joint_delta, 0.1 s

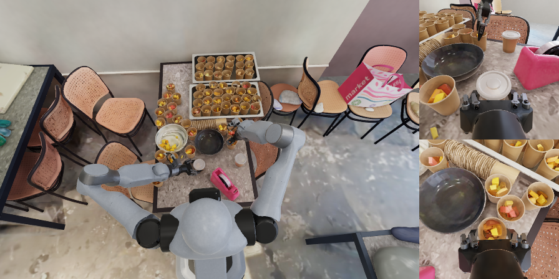R joints -120 -70 46 88 132 -21 -10, 569 -190 70, 26 17 -95, 53 -85 0, 68. L joints 150 39 -74 -109 -70 -4 0, 420 28 39, 29 -73 -62, -93 -38 0, 65. Camera -85 -9 1356, 47 -3 -88, -7 -100 -1

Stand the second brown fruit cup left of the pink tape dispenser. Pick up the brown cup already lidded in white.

R570509499574502490513494 L500500500500500500500494
